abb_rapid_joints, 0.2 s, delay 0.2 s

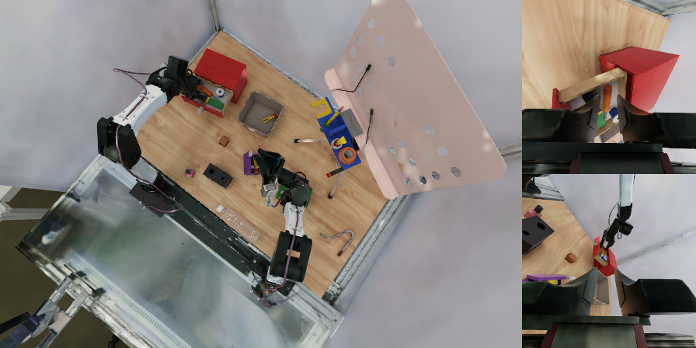R joints 24 109 54 82 -77 -35, 328 10 228, -20 97 10, 49 2 87, 34. L joints 14 101 77 -34 -8 -81, 437 406 118, 48 27 -84, 86 6 51, 32. Camera 170 -107 1087, 13 8 -99, 60 -80 1
T_ROB_R: MoveAbsJ [23.5,108.8,53.9,81.7,-77.4,-35.1], vmax, fine, tool0;
T_ROB_R: g_MoveTo 33.8;
T_ROB_L: MoveAbsJ [14.1,100.8,77.2,-33.5,-8.0,-81.3], vmax, fine, tool0;
T_ROB_L: g_MoveTo 32.3;

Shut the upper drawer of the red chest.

T_ROB_R: g_MoveTo 33.6;
T_ROB_L: MoveAbsJ [11.4,90.1,75.9,-39.3,-11.0,-74.1], vmax, fine, tool0;
T_ROB_L: g_MoveTo 46.3;
